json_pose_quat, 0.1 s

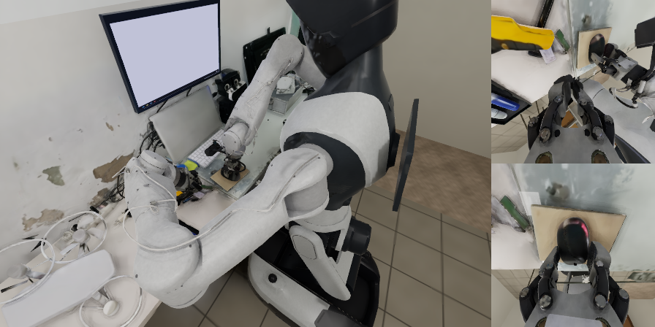R 338 64 33, 21 -1 -98, -1 -100 0, 53. L 363 234 112, -8 -57 -82, -10 -81 58, 0. Camera -45 530 747, 37 -57 -74, -83 -55 1
{"right": {"position": [0.338, 0.064, 0.033], "rotation": [0.003, 0.994, -0.004, 0.105], "gripper": 0.053}, "left": {"position": [0.363, 0.234, 0.112], "rotation": [0.302, 0.951, -0.061, -0.023], "gripper": 0.000}}

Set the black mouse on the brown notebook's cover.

{"right": {"position": [0.338, 0.065, 0.032], "rotation": [0.002, 0.994, 0.000, 0.106], "gripper": 0.076}, "left": {"position": [0.364, 0.235, 0.112]}}
